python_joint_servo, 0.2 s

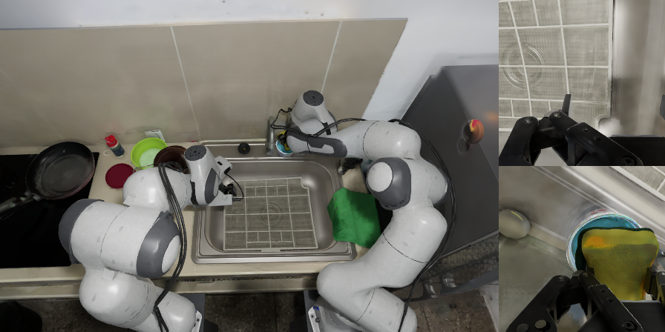R joints -35 40 46 -107 -38 143 0, 674 -168 111, 18 13 -98, -48 87 2, 49. L joints -19 2 0 -150 -18 153 -4, 411 124 92, -2 -13 -99, 2 99 -13, 88. Camera -83 14 1208, 50 -1 -87, -3 -100 -1
right.servo_j([-0.610, 0.704, 0.809, -1.862, -0.655, 2.501, 0.004])
right.gripper.move(0.049)
left.servo_j([-0.336, 0.043, -0.002, -2.609, -0.308, 2.665, -0.063])
left.gripper.move(0.088)

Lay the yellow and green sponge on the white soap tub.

right.servo_j([-0.547, 0.761, 0.746, -1.811, -0.704, 2.503, 0.037])
right.gripper.move(0.009)
left.servo_j([-0.331, 0.213, -0.060, -2.556, -0.472, 2.801, 0.063])
